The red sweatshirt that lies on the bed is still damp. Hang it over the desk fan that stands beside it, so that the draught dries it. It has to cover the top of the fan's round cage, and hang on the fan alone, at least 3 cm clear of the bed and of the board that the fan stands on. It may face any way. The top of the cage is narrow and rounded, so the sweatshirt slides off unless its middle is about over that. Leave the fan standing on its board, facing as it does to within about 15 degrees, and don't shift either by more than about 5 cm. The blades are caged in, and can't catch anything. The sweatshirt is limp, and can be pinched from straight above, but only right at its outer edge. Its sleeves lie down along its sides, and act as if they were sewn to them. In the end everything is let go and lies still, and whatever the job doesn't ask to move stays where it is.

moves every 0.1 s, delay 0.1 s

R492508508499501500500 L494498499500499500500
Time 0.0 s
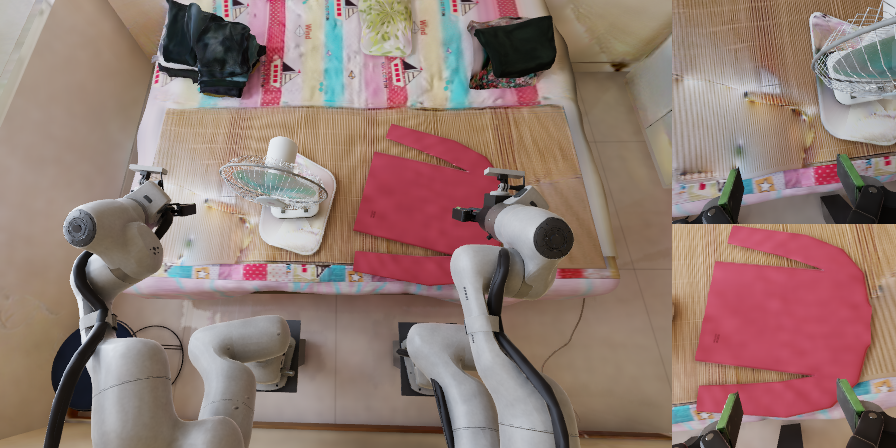C570 R589712337499587550600502499088e573671187 L382713339501587549600499499087e435660199

R483516516497501500500 L487496498499498500500
R477522522496501500494 L483496498499497501500
R478520522496502501494 L484496499
R480517520497502501500 L485496498499498501500
R479518520497501500500 L483496498499497500500
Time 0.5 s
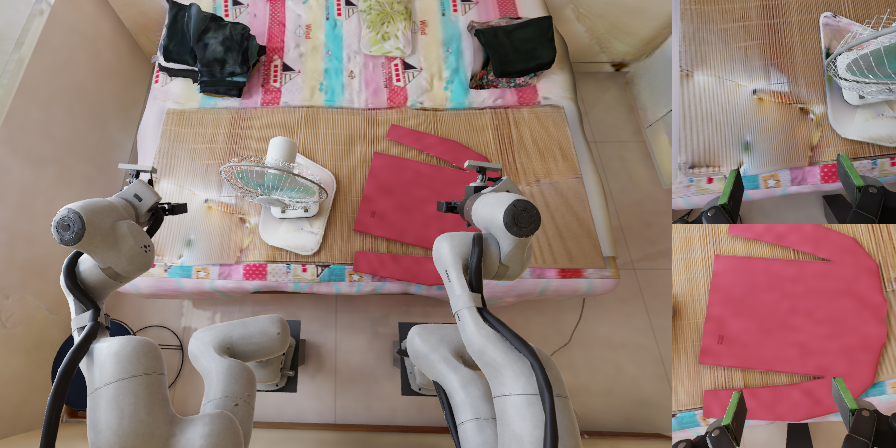C570 R580721345499589545600503497082e574662196 L376711338499587549600500503087e435658201

R479519521497502500500 L483496498498497500500
R478519521497502501500 L483496498499498501500
R487510514 L490498498
R487511513498501500494 L491498498499499500500
R483515515497502500494 L487497498499498500500
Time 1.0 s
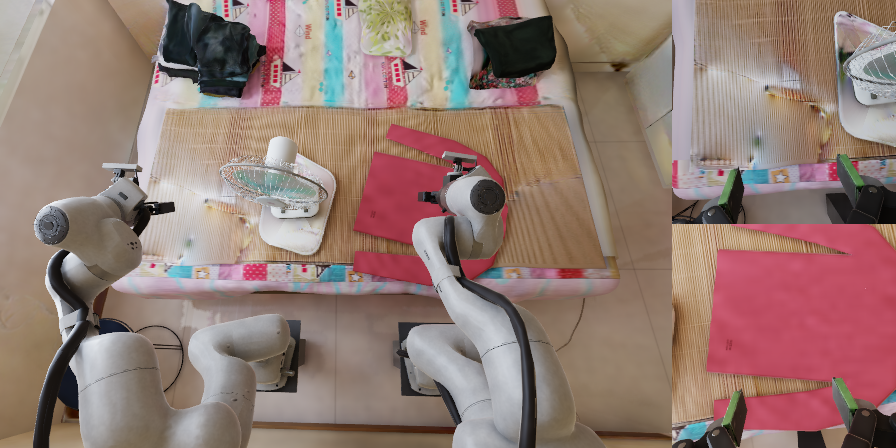C570 R571730354500592540600503494080e573652212 L369710337496588548600500507087e434656204

R476522522496502500495 L482495498499497501500
R487512516 L490498499
R488509513498501500500 L491498499499499500500
R484513514497501500500 L487497498499498500500
R476523521496501501500 L482495498499497501500
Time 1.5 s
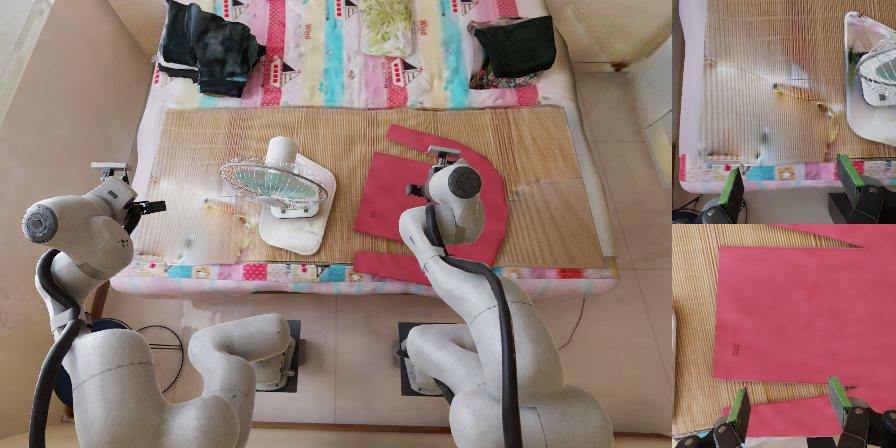C570 R561738362501594534600502491075e572647225 L361708336494588547599501512087e434655206

R487514517 L490497499
R488511513498501500493 L490498498499499500500
R484513513497502500493 L486497498499498500500
R478522521496502500500 L482495498498498501500
R489514516 L490497499
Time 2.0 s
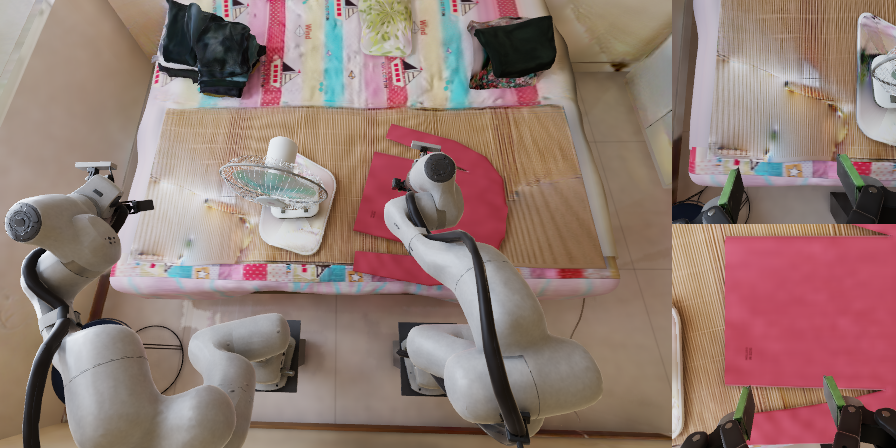C570 R552748371500596529599503488068e570644241 L354705335491589545599502515087e433653209

R490512513498501500500 L490498498499498500500
R485516513497502500500 L486497497
R479525520495502500500 L481495498499497501500
R488516516 L489497500
R491512513498501499492 L490497499499498500500
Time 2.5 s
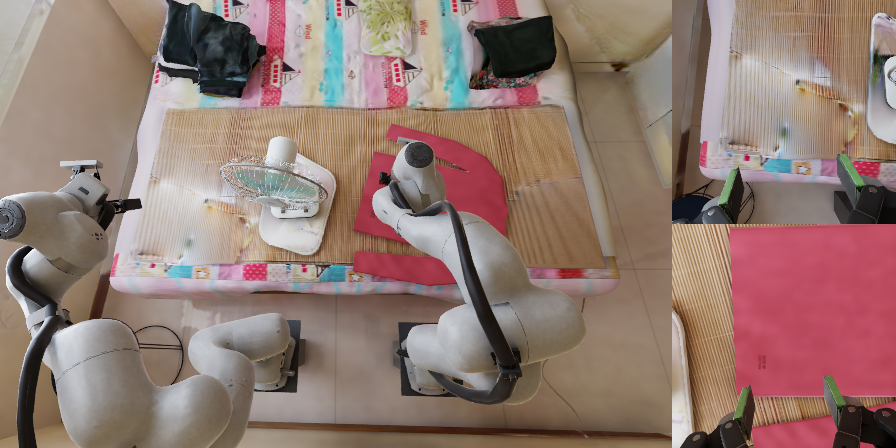C570 R545757378500597524599503486068e569644257 L348704334489589544598503519087e432651213

R487517512497501499492 L486496497499498500500
R480528517496502500495 L481495497499497500500
R489518514 L489497500
R492514511498501500495 L489497500499499500500
R488519510496501500495 L485495498499498501500
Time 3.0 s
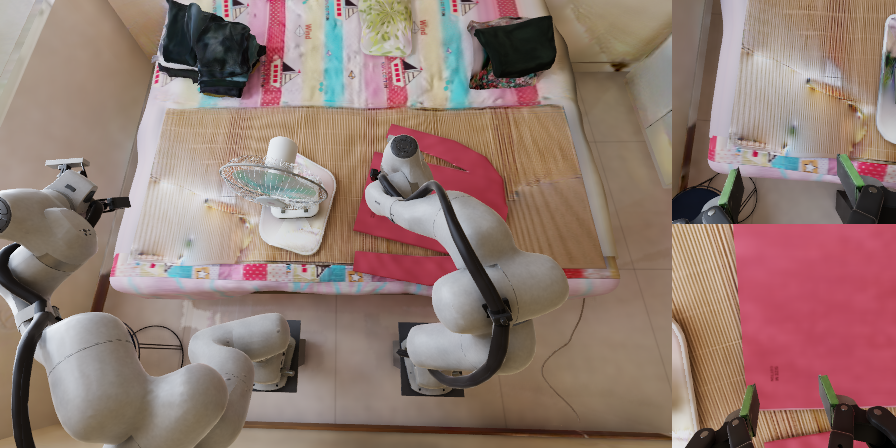C570 R539766384501598519599503483059e568647273 L342702334487589543597504523087e431650216

R483530516495502500500 L480494497499497501500
R490520513 L489497499
R493515509498501500495 L488497498499498500500
R490520509497501500495 L484496498499498500500
R485533513495502500500 L479495498498497500500
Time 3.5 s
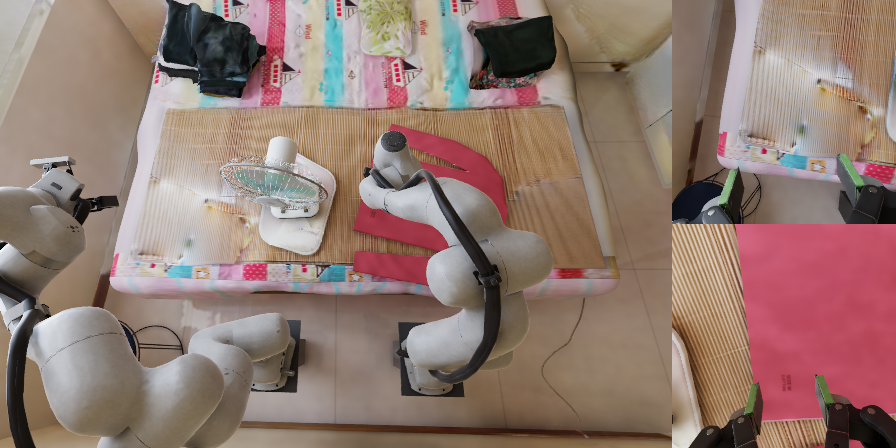C570 R533776389500599513598502481052e567652284 L334700332484590541596505527087e429648220

R491521512497501500500 L489497500
R493515510498501500495 L490496500499499500500
R490519509497502500495 L485495498500498500500
R486531512495502500500 L481495498499497500500
R491522512497501500500 L489497501
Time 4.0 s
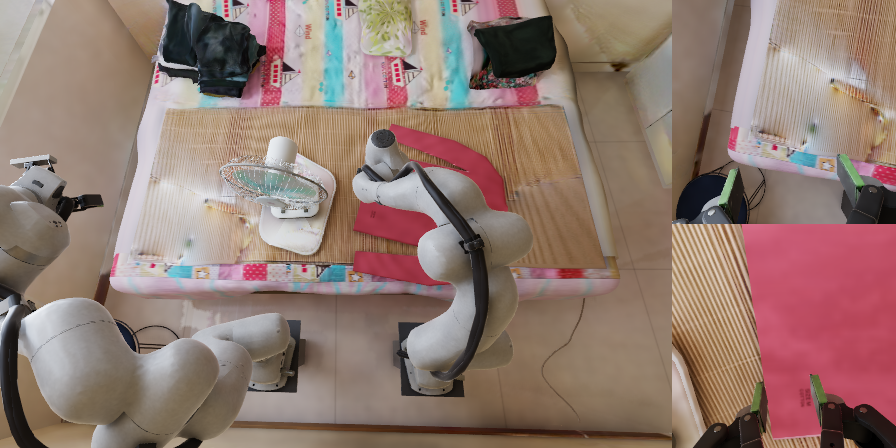C570 R527790394500600506597502478045e565660297 L325698331481590539595506532087e427647225

R495511509498501499500 L492497501499499500500
R495509505 L491497499
R493515506498501500500 L490498499500499500500
R495514507 L493498501
R497508505499500500500 L495498501500499500500
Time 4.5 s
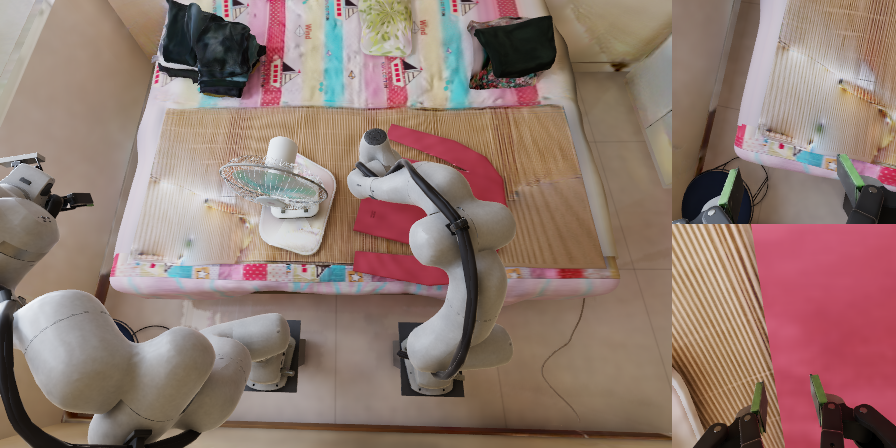C570 R523798398500600502597501476045e563667305 L320696331480591537594507534087e425646229

R496506503498500500500 L495498500
R496506503 L496499500
R497507504 L496499500
R497506503 L497499501499500500500
R497506503499501500500 L497499501
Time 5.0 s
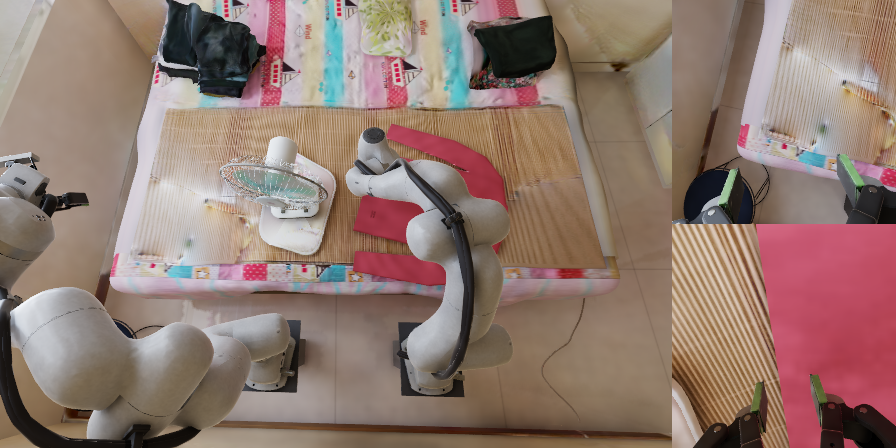C570 R522801399500600500597501475045e562671308 L318695330479591537593507535087e425646230

R498504503 L498500501
R499502501
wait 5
R500503500
R500506500
R499507500
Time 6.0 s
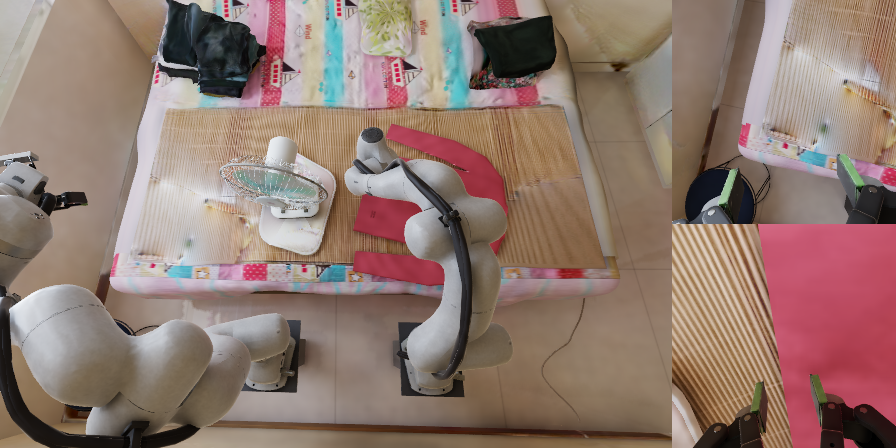C570 R521803400500600499597500474045e562672310 L317695330479591536593507535087e424645231

R499507501
R499507501
R500506502
R499507502
R500507502
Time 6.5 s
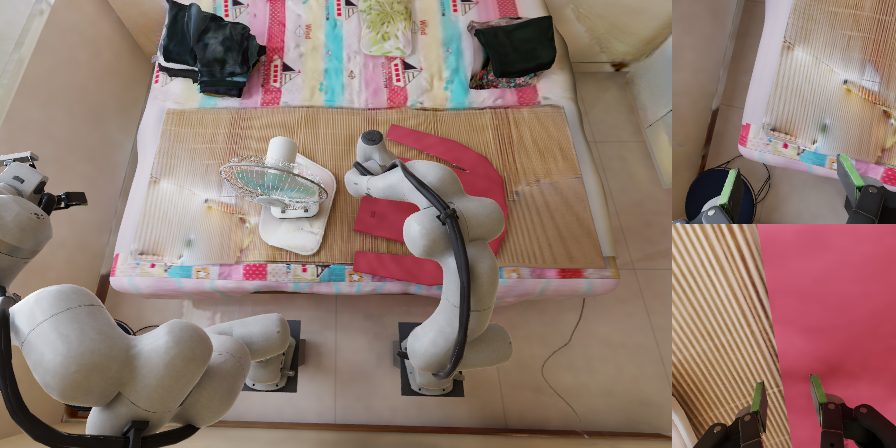C570 R521806400499600499597500474045e561674311 L317695330479591536593507535087e424645231

R500506501
R500506502
R500506502
R499506501
R500506501
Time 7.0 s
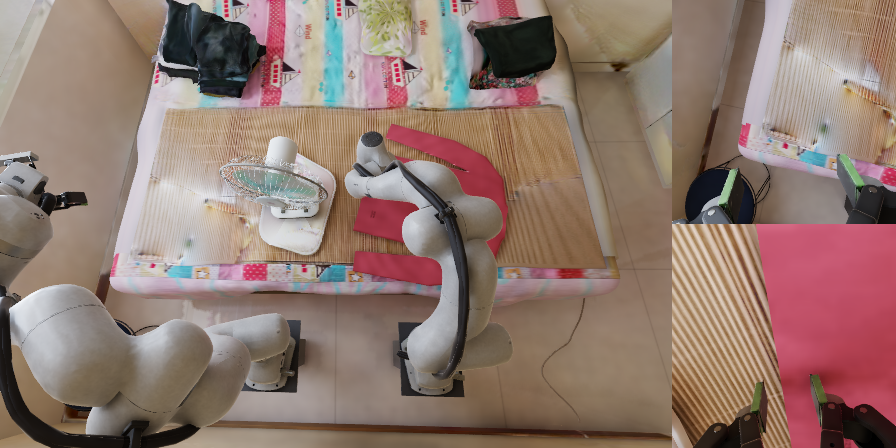C570 R521809400499600499597500474045e561675312 L317695330479591536593507535087e424645231

R500506501
R500506501
R499507502
R499509502
R499508502
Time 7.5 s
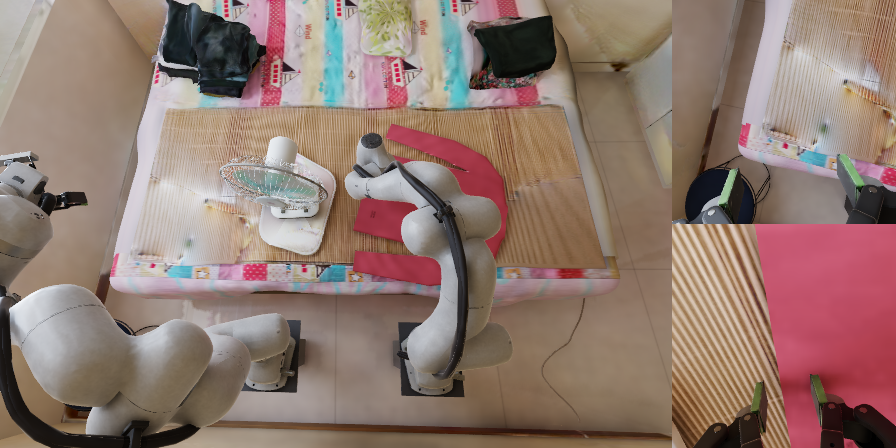C570 R521811400500600499597500474045e561676312 L317695330479591536593507535087e424645231

R500500500
R500500500
hold
hold
R500502500500500500460
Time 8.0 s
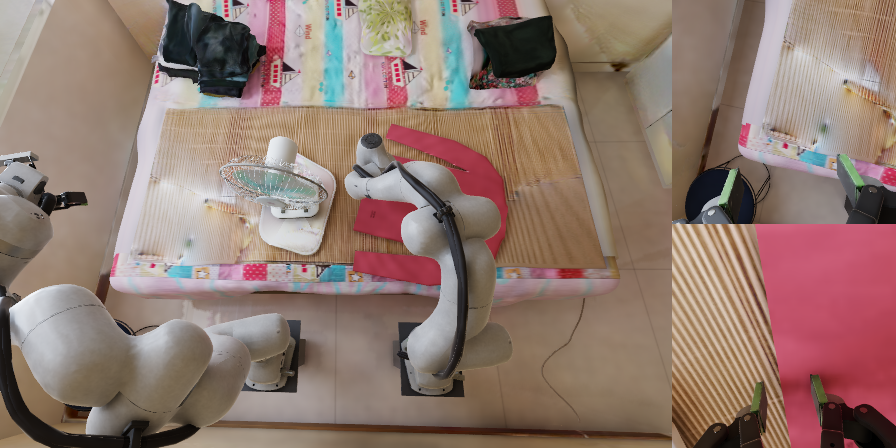C570 R521810400500600499597500474045e561676312 L317695330479591536593507535087e424645231

R500502500500500500460
R499502500500500500460
R497503499500500500469
R499505499499500500478
R503505498499500500487
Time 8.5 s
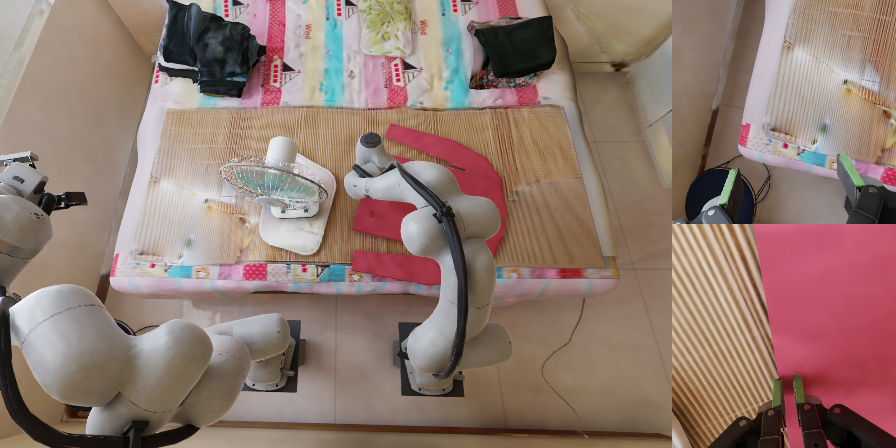C570 R521810400500600500597500474011e561676312 L317695330479591536593507535087e424645231

R503504499499500500491
R503504499500500500491
R502504499500500500491
R502504499
R502503499
R502503499
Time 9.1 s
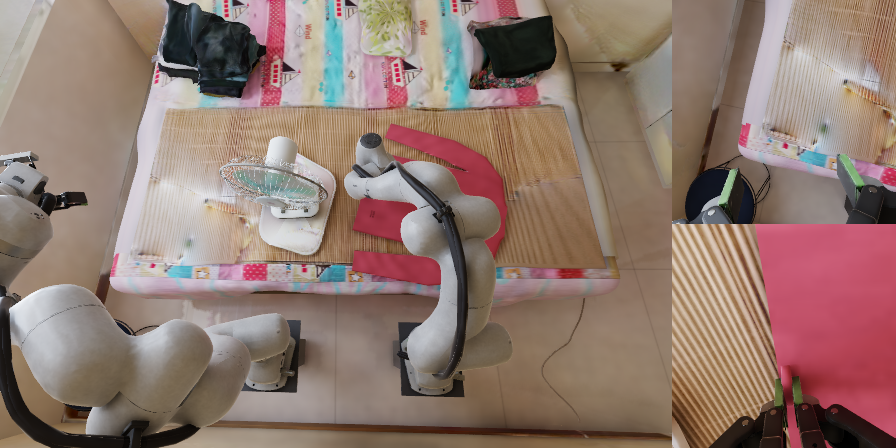C570 R521810400500600500597500474010e561675312 L317695330479591536593507535087e424645231

R502503499
R502503499
R502503499
R502503499
R502503499
R502503499
R502503499
R502503499
R502503499
R506489498499500499491
R510475497499499498491
R514456496499499496491
R514448495499499496491
R515446494498499496491
R515447495498499496491
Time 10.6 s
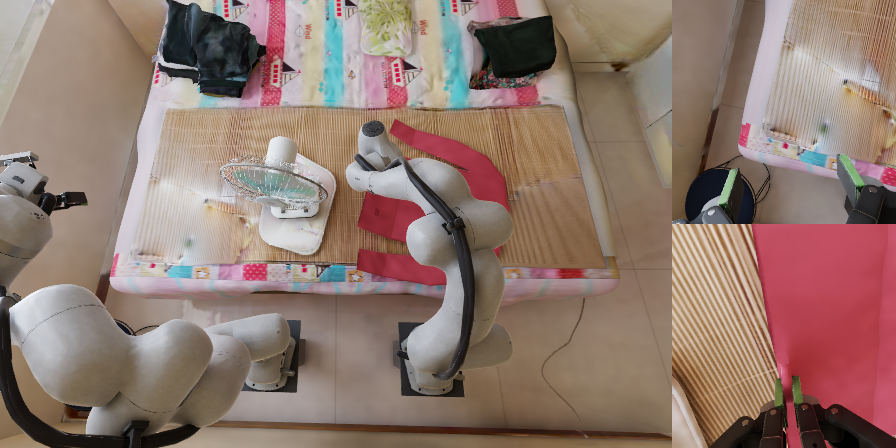C570 R526792399505600498597495476010e562667304 L317695330479591536593507535087e424645231

R516447496498498495491
R515447496499498495491
R517448497499498494491
R519448496499497493491
R520448497498497492491
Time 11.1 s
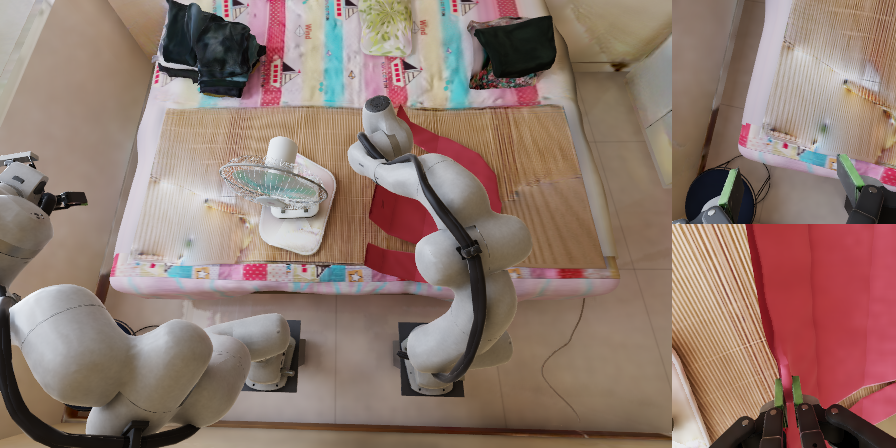C570 R535764396515599496597485479010e564657293 L317695330479591536593507535087e424645231

R520448497499497491491
R521448497499497491491
R521448497499496491491
R523448497498496490491
R523448497498496489491
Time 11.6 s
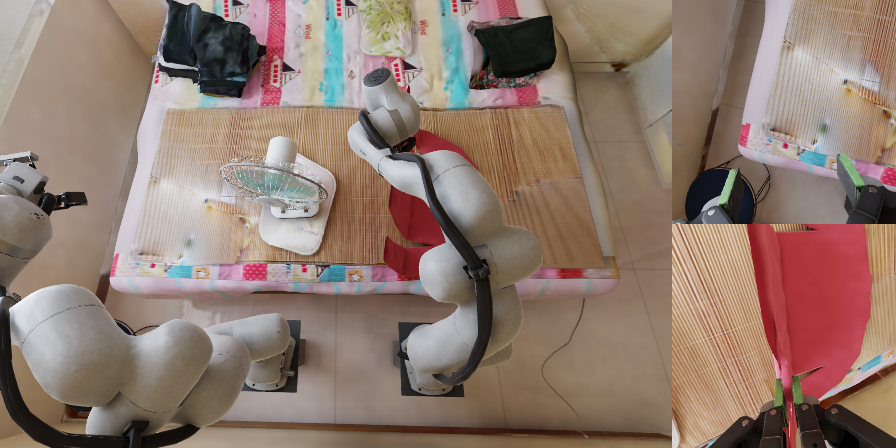C570 R546736394530595495594469486010e564653285 L317695330479591536593507535087e424645231

R522448497499496489491
R523447497499496489491
R523447498499495489491
R523448499500495489491
R522448500501495489491
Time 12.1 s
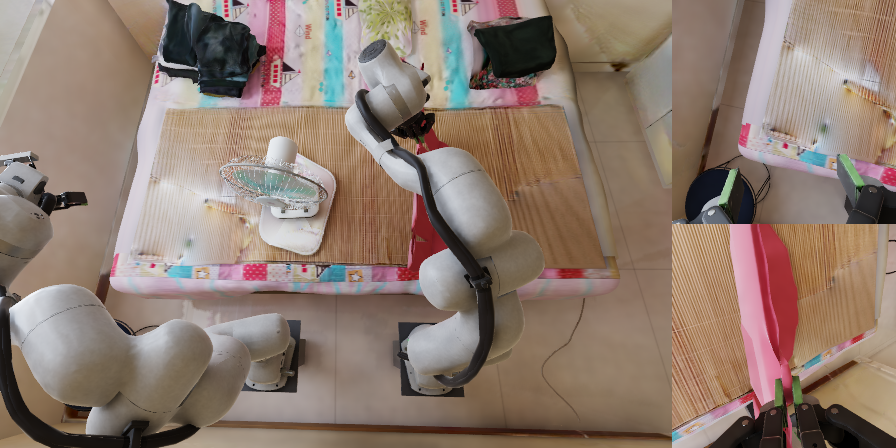C570 R558709393549587496587451494010e564651282 L317695330479591536593507535087e424645231

R523448499500494488491
R522449499500493488491
R521450501501493488491
R522448501501493488491
R522448501501493487491
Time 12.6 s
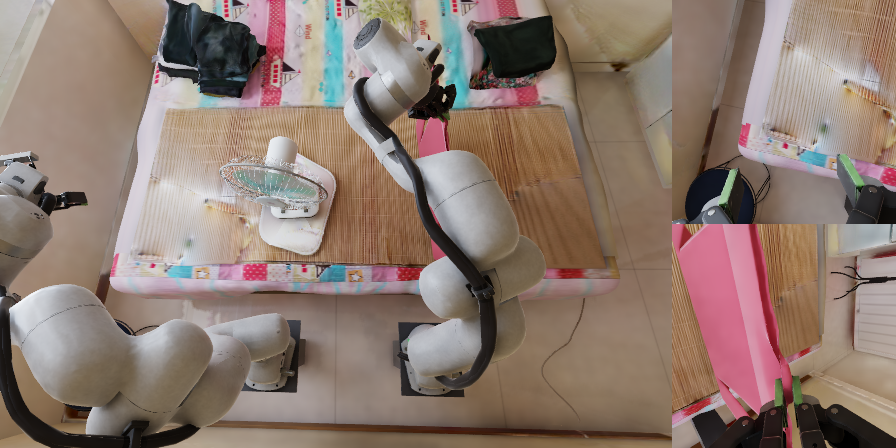C570 R570682392566575505575434504010e563650279 L317695330479591536593507535087e424645231

R521448501502491486491
R520448501502489486491
R516451500503487487491
R512456501503486488491
R504467501503484490491
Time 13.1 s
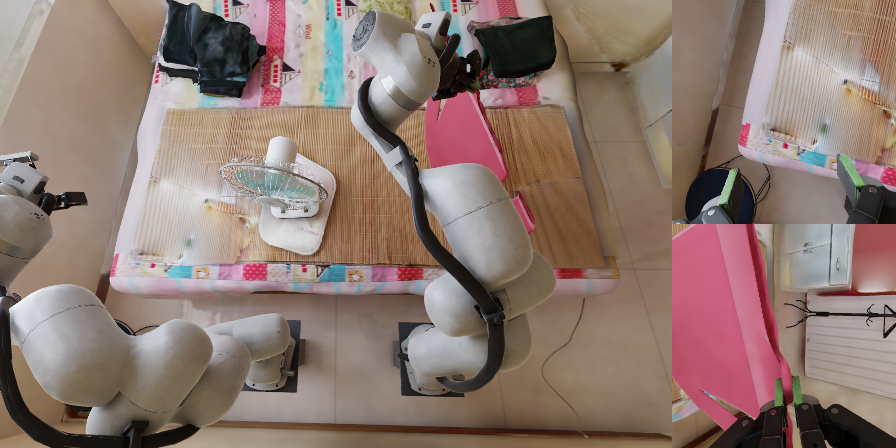C570 R579656393579558521556419515010e565647270 L317695330479591536593507535087e424645231

R499474501503484491491
R494482501503483493491
R491487501503482494491
R489489500504482495491
R489488500504482495491
